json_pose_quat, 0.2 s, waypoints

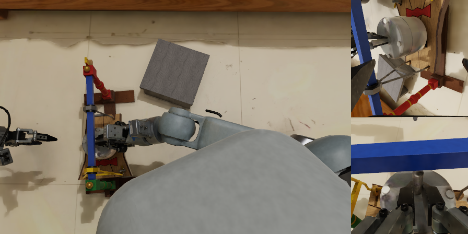R 313 186 254, 29 80 -52, 94 -34 0, 11. L 362 306 290, -29 -62 -73, 28 67 -69, 100. Camera 93 13 1203, 20 -9 -98, -41 -91 0
{"right": {"position": [0.313, 0.186, 0.254], "rotation": [0.283, -0.713, -0.502, -0.400], "gripper": 0.011}, "left": {"position": [0.362, 0.306, 0.290], "rotation": [0.086, -0.190, -0.909, 0.361], "gripper": 0.100}}

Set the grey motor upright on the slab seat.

{"right": {"position": [0.313, 0.188, 0.252], "rotation": [0.285, -0.713, -0.501, -0.400], "gripper": 0.000}, "left": {"position": [0.361, 0.307, 0.290], "gripper": 0.101}}
